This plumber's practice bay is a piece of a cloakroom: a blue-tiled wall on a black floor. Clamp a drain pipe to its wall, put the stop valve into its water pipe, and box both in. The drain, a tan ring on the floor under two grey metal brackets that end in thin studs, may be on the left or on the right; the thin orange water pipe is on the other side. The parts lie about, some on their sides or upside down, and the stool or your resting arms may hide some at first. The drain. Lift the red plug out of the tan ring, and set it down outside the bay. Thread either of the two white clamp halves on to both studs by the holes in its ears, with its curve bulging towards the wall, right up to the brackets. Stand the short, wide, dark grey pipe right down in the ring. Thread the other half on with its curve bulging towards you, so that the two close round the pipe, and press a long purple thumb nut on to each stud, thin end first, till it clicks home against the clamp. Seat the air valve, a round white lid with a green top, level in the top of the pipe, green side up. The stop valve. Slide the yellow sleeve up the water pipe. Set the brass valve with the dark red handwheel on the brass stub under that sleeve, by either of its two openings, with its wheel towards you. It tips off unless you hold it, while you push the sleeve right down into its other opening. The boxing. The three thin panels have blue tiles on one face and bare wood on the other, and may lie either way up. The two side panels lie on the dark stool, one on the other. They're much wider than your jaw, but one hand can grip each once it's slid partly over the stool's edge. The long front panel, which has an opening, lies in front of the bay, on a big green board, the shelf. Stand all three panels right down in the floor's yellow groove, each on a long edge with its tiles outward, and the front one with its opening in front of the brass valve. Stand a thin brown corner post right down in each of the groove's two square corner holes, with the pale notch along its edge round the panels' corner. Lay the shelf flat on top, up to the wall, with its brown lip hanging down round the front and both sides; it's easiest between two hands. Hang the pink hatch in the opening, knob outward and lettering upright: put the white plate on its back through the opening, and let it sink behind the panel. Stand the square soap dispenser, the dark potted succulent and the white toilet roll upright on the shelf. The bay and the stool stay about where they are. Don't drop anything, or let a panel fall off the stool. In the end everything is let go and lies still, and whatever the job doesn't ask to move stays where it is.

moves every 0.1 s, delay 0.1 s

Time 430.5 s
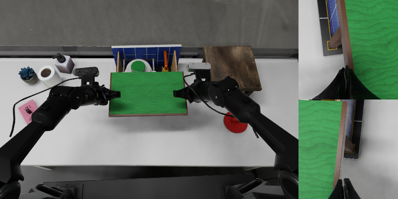C566 R533671334476587544597519515000 L461669331528585544596473490000

R486486530503499505500 L512492527501502495500
R487486531504499505500 L513493527501501496500
R487487530503499505500 L513493526500501496500
R487486528503499505500 L513492524500501495500
